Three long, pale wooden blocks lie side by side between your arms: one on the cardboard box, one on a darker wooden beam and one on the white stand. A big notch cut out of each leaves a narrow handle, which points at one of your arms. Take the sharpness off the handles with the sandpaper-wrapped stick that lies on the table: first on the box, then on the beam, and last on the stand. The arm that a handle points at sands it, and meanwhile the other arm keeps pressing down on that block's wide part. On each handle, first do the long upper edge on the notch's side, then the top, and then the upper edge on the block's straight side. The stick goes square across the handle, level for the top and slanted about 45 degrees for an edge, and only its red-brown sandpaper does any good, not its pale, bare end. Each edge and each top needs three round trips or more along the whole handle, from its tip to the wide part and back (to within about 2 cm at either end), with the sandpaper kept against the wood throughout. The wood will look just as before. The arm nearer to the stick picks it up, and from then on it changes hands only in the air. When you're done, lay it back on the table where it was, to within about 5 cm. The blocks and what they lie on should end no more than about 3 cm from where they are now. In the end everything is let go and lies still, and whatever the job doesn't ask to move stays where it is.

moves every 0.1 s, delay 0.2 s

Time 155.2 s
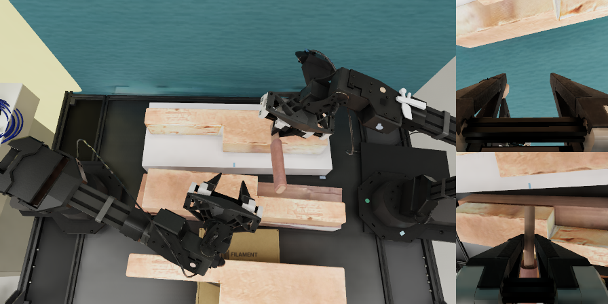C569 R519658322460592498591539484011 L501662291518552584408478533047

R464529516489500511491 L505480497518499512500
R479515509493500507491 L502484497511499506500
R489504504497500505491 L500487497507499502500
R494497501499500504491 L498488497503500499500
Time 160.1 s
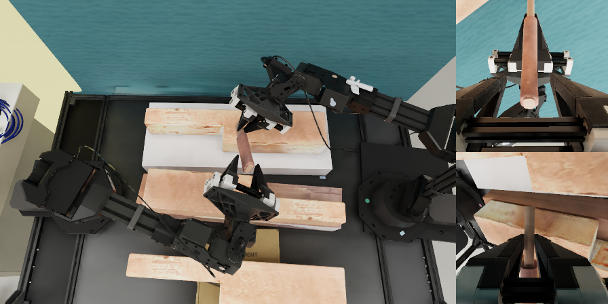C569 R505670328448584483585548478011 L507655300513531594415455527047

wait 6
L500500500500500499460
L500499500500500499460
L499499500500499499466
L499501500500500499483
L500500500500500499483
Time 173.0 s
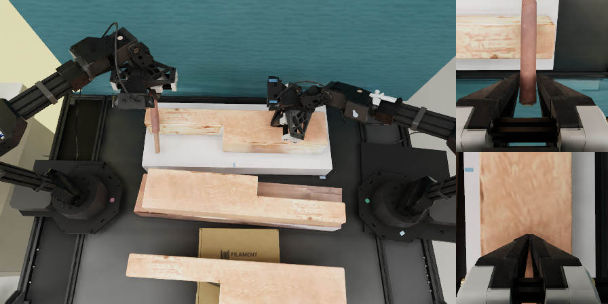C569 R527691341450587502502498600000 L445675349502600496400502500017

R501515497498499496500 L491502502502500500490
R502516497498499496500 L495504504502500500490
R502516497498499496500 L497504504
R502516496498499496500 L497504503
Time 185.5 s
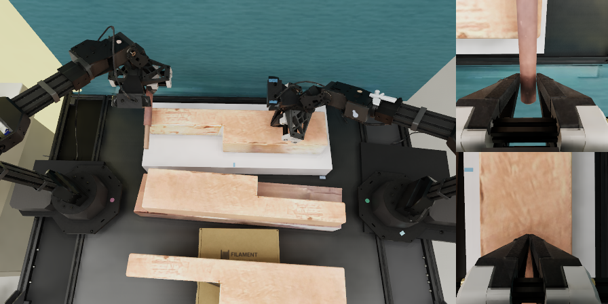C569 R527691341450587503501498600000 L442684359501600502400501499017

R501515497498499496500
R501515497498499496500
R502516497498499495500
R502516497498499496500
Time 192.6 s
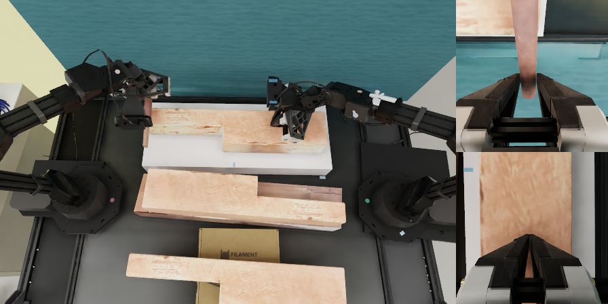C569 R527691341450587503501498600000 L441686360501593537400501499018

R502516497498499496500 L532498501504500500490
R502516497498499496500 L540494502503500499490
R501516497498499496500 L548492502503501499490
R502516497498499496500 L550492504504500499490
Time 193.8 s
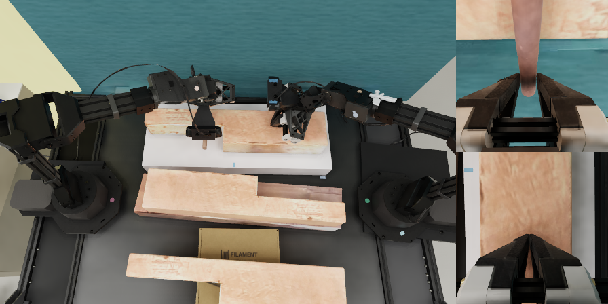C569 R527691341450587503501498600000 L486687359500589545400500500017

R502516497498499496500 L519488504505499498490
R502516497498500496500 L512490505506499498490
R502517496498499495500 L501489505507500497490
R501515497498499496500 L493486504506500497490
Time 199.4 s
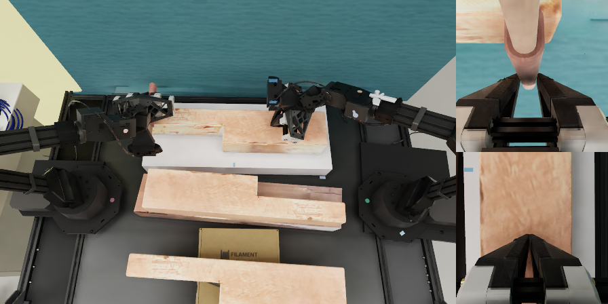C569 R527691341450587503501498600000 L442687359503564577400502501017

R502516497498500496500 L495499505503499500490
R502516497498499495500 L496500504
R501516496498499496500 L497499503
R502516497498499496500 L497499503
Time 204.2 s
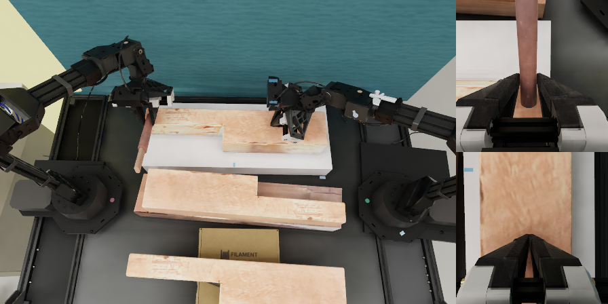C569 R527691341450586503501498600000 L443687336504583444400503498018

R502516497497499496500 L499502497494500501490
R502516497498500496500 L499502498497500501490
R502516497498500496500
R502516496498499495500 L499501498
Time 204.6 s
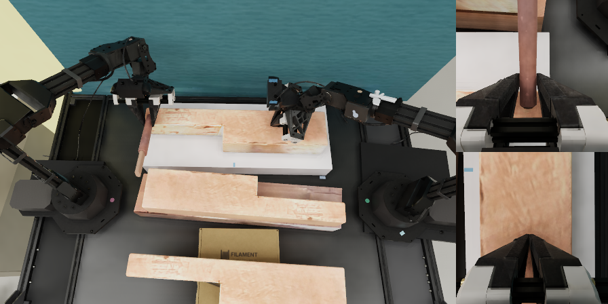C569 R527691341450586503501498600000 L443687336503578437400502498018

R501515497498499496500
R502516497498499496500
R502517496497499495500
R503517496497500495500
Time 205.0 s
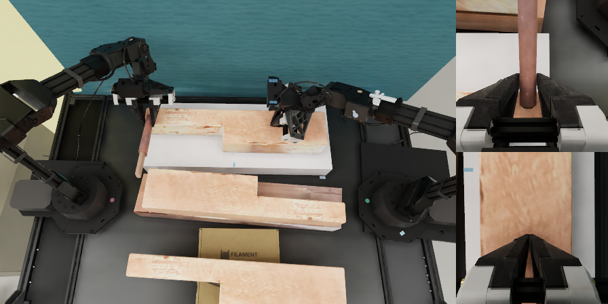C569 R527691341450586503501498600000 L443687336503577436400501497018

R502516496498499496500
R502516497498500496500
R502516497497499496500
R502515497498499496500
R502516497498499495500 L501497500
R502516496498499495500 L502494500
R502516496498499496500 L505481504509501500490
R502515497498500496500 L508469508519501499490
R502515496498499496500 L509450514538502498490
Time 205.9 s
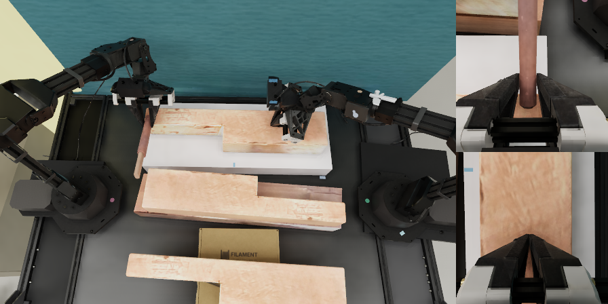C569 R527691341450586503501498600000 L442687336501577436400499497017

R502516497498499495500 L510438518551503498490
R501517496497499495500 L510429524560501496490
R502516497498500495500 L510425529564498494490
R501516496498499496500 L510429532562496492490
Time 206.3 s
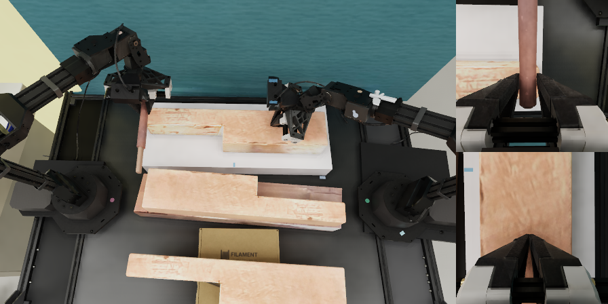C569 R527691341450586503501498600000 L443671341497598482400497498017

R502516497498499496500 L510434532560496491490
R502516497497499496500 L509451533555498493490
R502516497498499496500 L508467531550499496490
R502516496498499496500 L508484529543502500490
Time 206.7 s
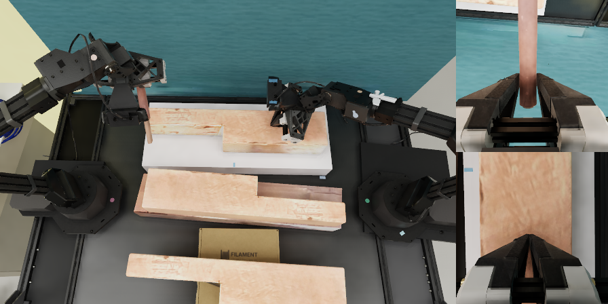C569 R527691341450587503501498600000 L445652352500586551401505491017

R502516496498499495500 L509493526538505503490
R502515496498499496500 L509506520531507504490
R502516497497499496500 L509515514525508504490
R502517496497499495500 L508520507516507503490
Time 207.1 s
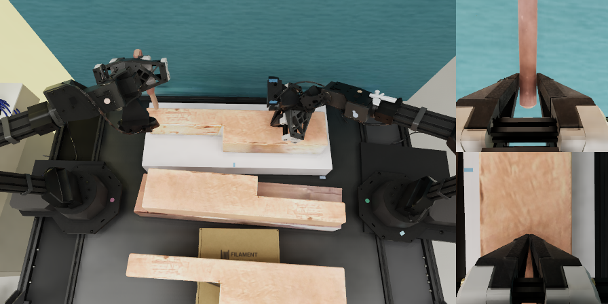C569 R527691341450586503501498600000 L445652362498554584400504494017

R502516497498499495500 L508522501510506502490
R502516497498499496500 L508524497505504501490
R502516496498499496500 L509525494503504500490
R502516497498500496500 L509524494502503499490
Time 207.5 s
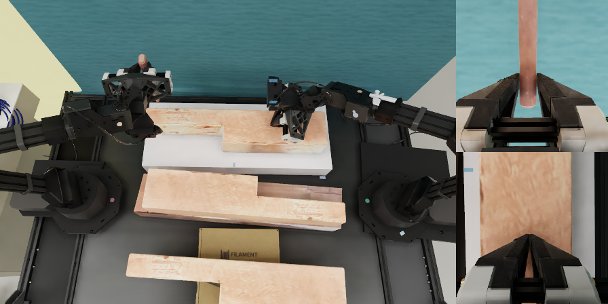C569 R527691341450586503501498600000 L445662364499542591400501498017

R502516497498500495500 L508523494501503499490
R502516497498499495500 L508519494501503499490
R502516496498499496500 L507515494501503499490
R502516496497499496500 L506508493500503499490
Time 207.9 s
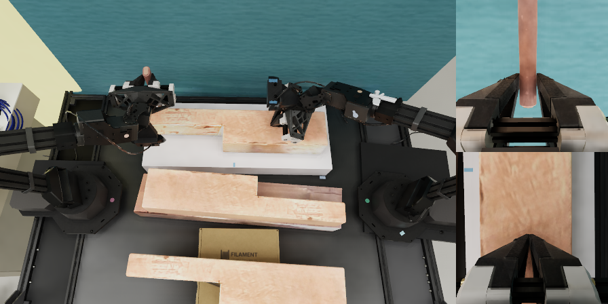C569 R527691341450587503502498600000 L445671362499542591400500498017

R502515497498499496500 L504503492499503499490
R502515497498499496500 L502503490497503499490
R501515496498499496500 L500503488495502499490
R502516496497499495500 L501503487495503499490
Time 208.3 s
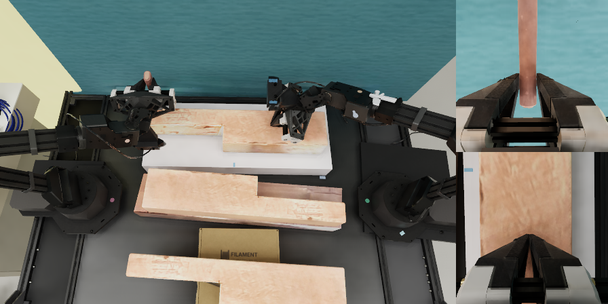C569 R527691341450587503502498600000 L445672361500541591400501499017

R502517497497499495500 L500504488495502500490
R501516497498499496500 L502504491496502500490
R502516497498499496500 L502504494497502500490
R502515497498499496500 L503503492
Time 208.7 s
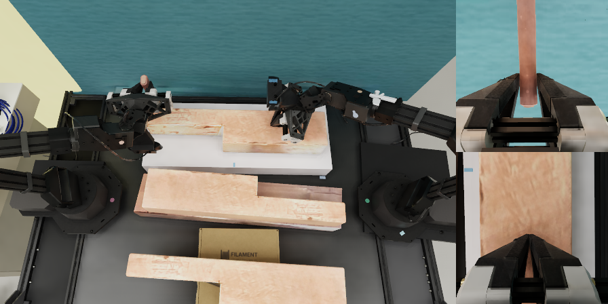C569 R527691341450587503502498600000 L443672359500545589400502500018

R502516497498499495500 L502502490
R502516496498499496500 L501502485
R502516497497499496500 L500502480
R502515496497499496500 L498503476
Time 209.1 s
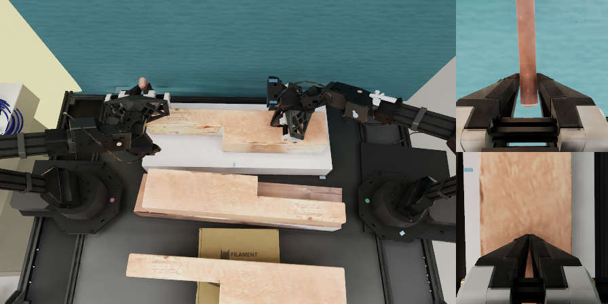C569 R527691341450587503502498600000 L443672356501546589400502500018

R502515497498499496500 L498504475
R502516497498499495500 L498506476
R502516497498499495500 L499506477
R502516496498499496500 L500506482
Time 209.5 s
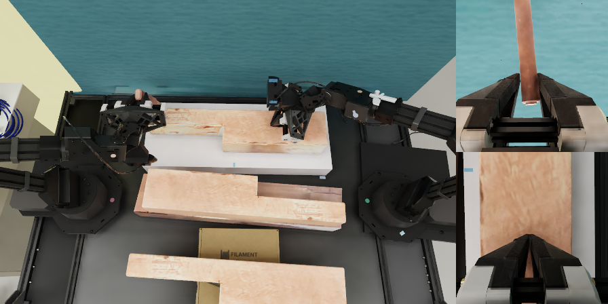C569 R527691341450586503501498600000 L441674349501546589400501500018

R502515497498499496500 L500505486
R502516496498499495500 L501503491
R502516497498500496500 L503502495
R502516497498499496500 L504500497
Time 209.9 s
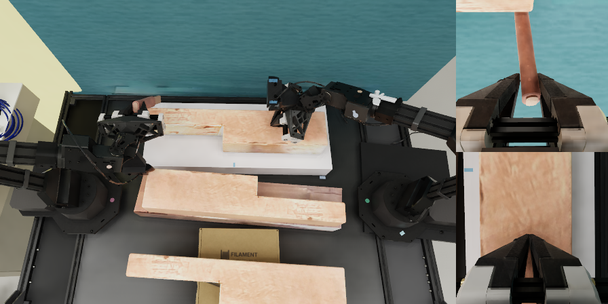C569 R527691341450586503501498600000 L440675345501546589400501501018

R502517496497499495500 L504500497
R501515496498499496500 L504501497
R502516497498499496500 L504501497
R502516497498499496500 L504500497
R502516496497499496500 L503500498
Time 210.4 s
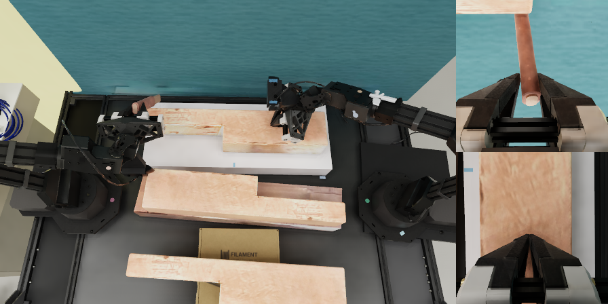C569 R527691341450586503501498600000 L440675344501546589400501500018

R502516496498499495500 L503500498
R502516496498499495500 L502500499
R502516497498499496500 L502499500
R502516497498499496500
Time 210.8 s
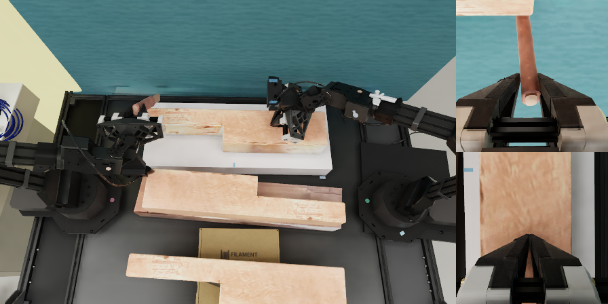C569 R527691341450586503501498600000 L440676344501547588400501501018

R502517497497499495500
R502515497498500496500
R502516496498499496500
R502516497498499496500
R502517496497499495500
R502516496497499495500
R502515497498500496500 L504496503496500500490
R502516497498499496500 L507495506491500501490
R502516497498499496500 L514497503492499500490
R502517497497499495500 L520499500495499499490
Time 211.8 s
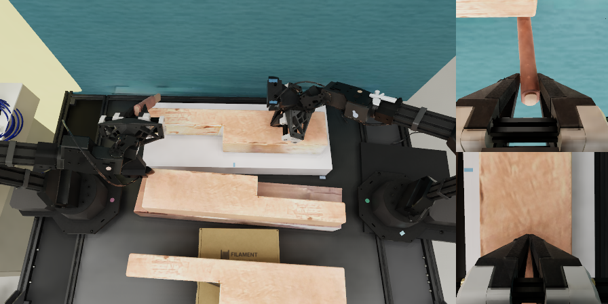C569 R527691341450586503501498600000 L442675344502551586400500503018

R502516496497499495500 L529500499
R502516496498499495500 L536499498498500499490
R502516497498499496500 L543498498498500499490
R502515497498499496500 L547496498
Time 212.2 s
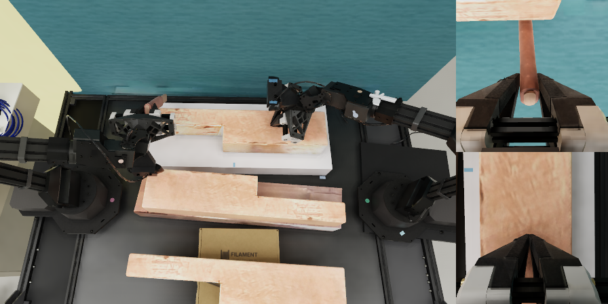C569 R527691341450586503501498600000 L450676344501554584400500502018

R502516496498499496500 L550495499498499498490
R502516496498499495500 L551496499498499498490
R502516497498500495500 L550494500498499498490
R502516497498499496500 L549493501
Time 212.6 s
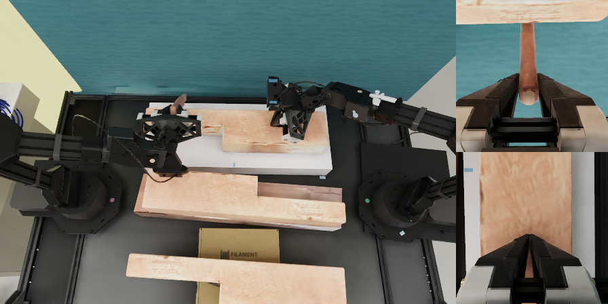C569 R527691341450586503501498600000 L467676344501556583400500502017

R502516497497499496500 L545492501498500499490
R502516497497499496500 L542492501
R502516496498499496500 L535490502498500499490
R502516496498499495500 L529490502
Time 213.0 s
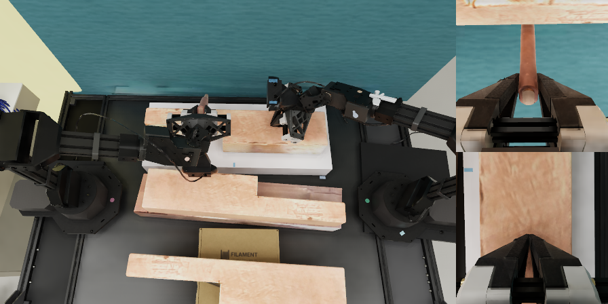C569 R527691341450586503501498600000 L484676344501558581400500501017

R502516496497499495500 L520489503497499498490
R502516497498499496500 L513488505495499498490
R502515497498500496500 L502488504494499498490
R502516496498499496500 L493491505494499498490
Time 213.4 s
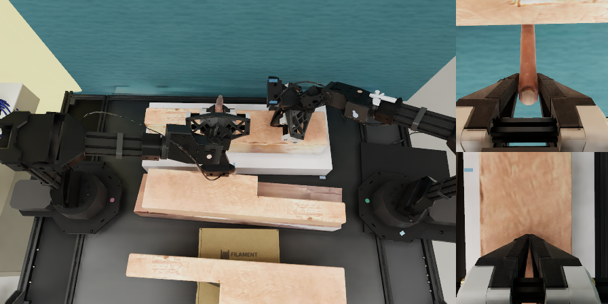C569 R527691341450586503501498600000 L493676344501561579400500502017

R502516497498499496500 L484493503495499498490
R502516497498499495500 L476493501496499498490
R502516497498500495500 L465493501497499498490
R502516496498499495500 L458494501497499498490
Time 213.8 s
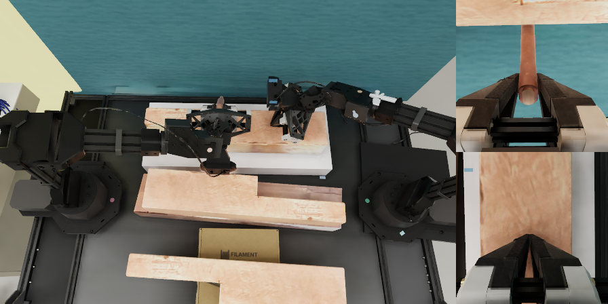C569 R527691341450586503501498600000 L490676344502565576400500502018

R502516496498499496500 L451494502497498499490
R502516497497499496500 L448494503498498498490
R502517496497499495500 L445495503498498498490
R502515497498499496500 L443496503498498498490
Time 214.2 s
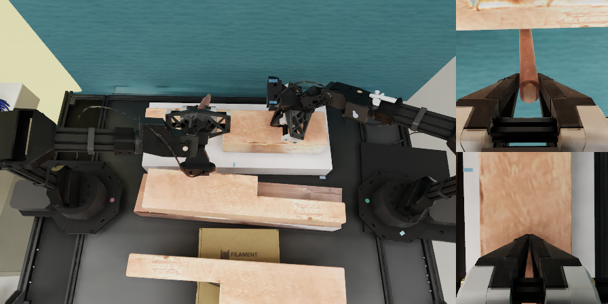C569 R527691341450587503502497600000 L476676343502567574400500503018

R502516497498499496500 L443498503498498499490
R502516497498499496500 L444498503
R502515497498499496500 L449499502498499500490
R502516496497499495500 L453500502
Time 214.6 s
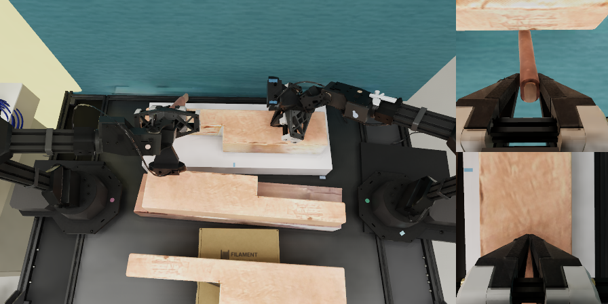C569 R527691341450586503502498600000 L458676342502569573400501502018

R502516496497499495500 L460501502498499500490
R502516497498499496500 L466501501497499499490
R502516497498499496500 L475501502497499500490
R502516497498499496500 L481501502498498501490
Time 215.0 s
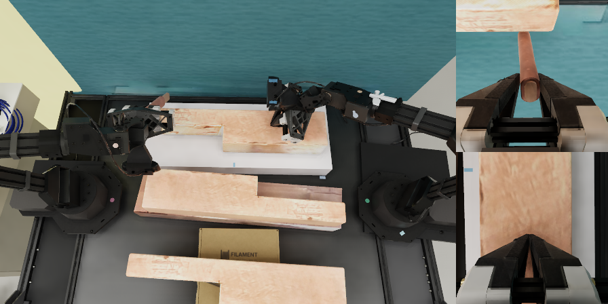C569 R527691341450587503502498600000 L445675342503570571400502502018

R502516497498499496500 L488501501497498500490
R502517497497500495500 L493503499496499500490
R502515497498499496500 L494503500497499501490
R502516496498499496500 L495503500497499501490
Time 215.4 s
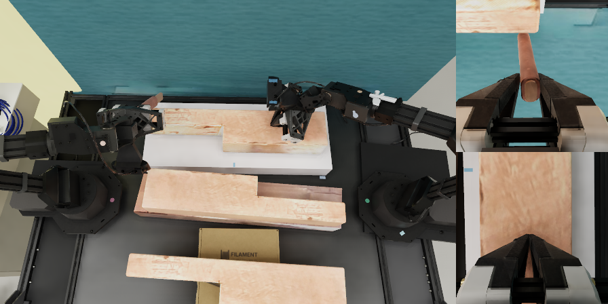C569 R527691341450587503502498600000 L441675342503572570400503502018

R502516497498499496500 L495503500
R502516496498499495500 L495503500
R502516497498499496500 L496503500
R502517496497499495500 L496503500
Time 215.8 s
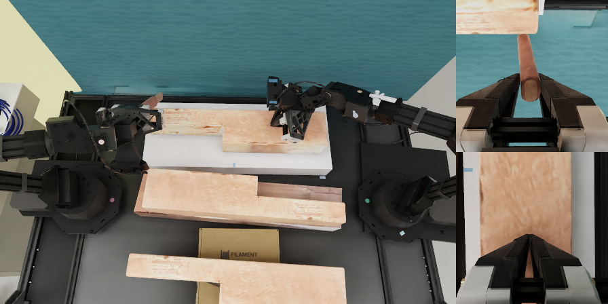C569 R527691341450587503502498600000 L441675342504572569400503503018

R502517497497500495500 L496502501
R502516497498499496500 L497502500
R502516496497499496500 L498501500
R501515496497499496500
